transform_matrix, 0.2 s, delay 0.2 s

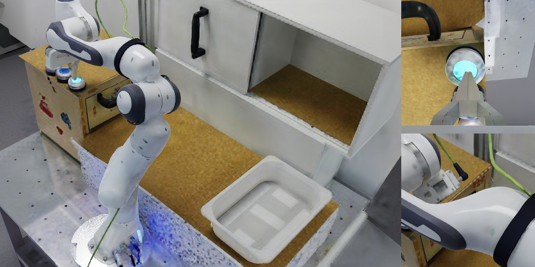R 149 445 271, 0 10 -99, -100 9 1, 0. Camera -639 -867 1262, 59 48 -65, 67 -74 6
matrix: -0.095 -0.995 0.000 0.149 -0.990 0.094 0.101 0.445 -0.100 0.009 -0.995 0.271; gripper: 0.000

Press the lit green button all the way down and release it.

matrix: -0.095 -0.995 0.010 0.153 -0.992 0.095 0.086 0.435 -0.086 -0.002 -0.996 0.264
